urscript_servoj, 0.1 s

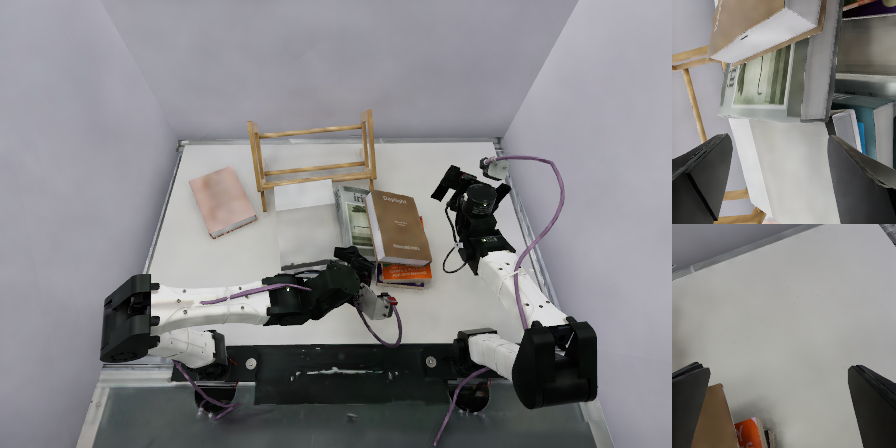R joints 7 65 39 12 20 16, 379 -311 228, 95 -24 -22, -28 -94 -19, 86. L joints -77 77 52 -10 -27 55, 188 -30 196, 62 -59 -52, -56 14 -82, 63. Camera -171 8 956, 52 0 -85, -1 -100 0
servoj([0.1203, 1.1273, 0.6870, 0.2009, 0.3465, 0.2844]) # right
rq_move(0) # right
servoj([-1.3376, 1.3519, 0.9067, -0.1775, -0.4748, 0.9590]) # left
rq_move(67) # left

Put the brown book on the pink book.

servoj([-1.4305, 1.6454, 1.0021, 0.0999, -0.5851, 1.2653]) # left
rq_move(66) # left
